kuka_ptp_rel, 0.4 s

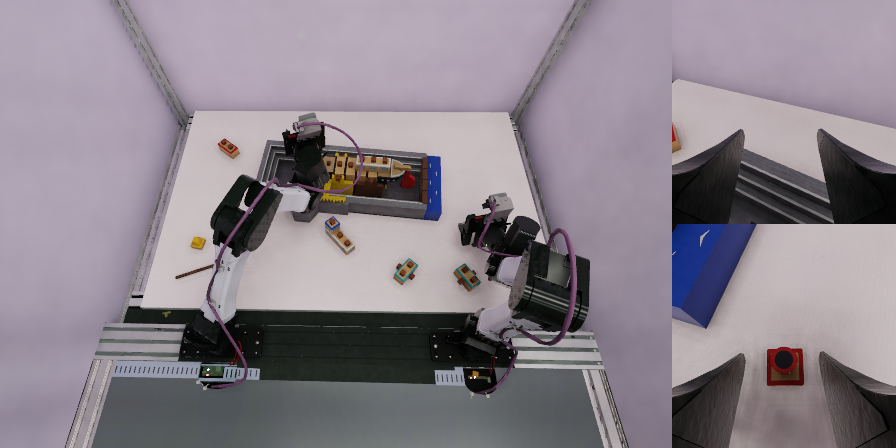R joints -23 87 15 45 -33 -14, 331 -351 36, 91 22 -37, 23 -97 -1, 61. L joints -30 129 76 67 -50 10, 557 141 169, 92 35 17, 35 -94 0, 60. Camera -168 6 935, 48 2 -88, 2 -100 -2

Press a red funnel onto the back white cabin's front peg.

R: PTP_REL {A1 0.16, A2 4.29, A3 -0.66, A4 4.78, A5 0.32, A6 -0.04}
R: GRIP(61.3)
L: GRIP(60.3)
